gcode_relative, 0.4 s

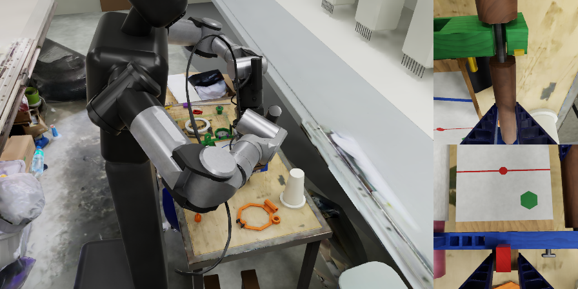R 301 -108 91, -8 49 -87, 99 17 0, 26. L 355 15 95, 4 -26 -97, 99 16 0, 20. Camera 113 -981 905, 9 78 -62, 99 -12 0

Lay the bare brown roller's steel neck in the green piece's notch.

T1 G91 G1 X0.0 Y0.0 Z0.0 A0.0 B0.0 C0.0 S0.0
T2 G91 G1 X0.2 Y-3.4 Z-0.1 A0.0 B0.0 C0.0 S0.0
